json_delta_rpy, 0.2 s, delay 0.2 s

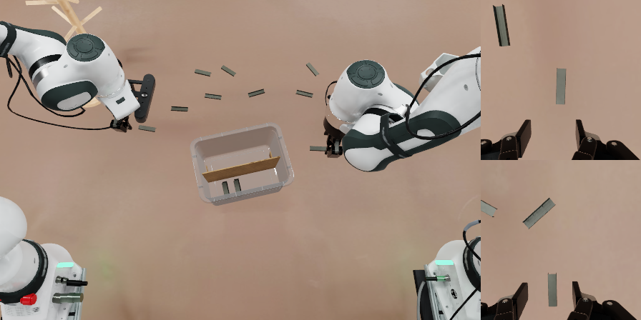R 334 -213 49, 0 1 -100, -100 6 0, 56. L 420 345 47, 5 3 -100, -99 17 -5, 56. Camera -93 20 1037, 36 1 -93, -1 -100 -1

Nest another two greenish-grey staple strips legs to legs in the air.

{"right": {"position": {"x": 0.1, "y": 0.3, "z": 0.0}}, "left": {"rotation": {"roll": 0.1, "pitch": 0.0, "yaw": 0.2}}}
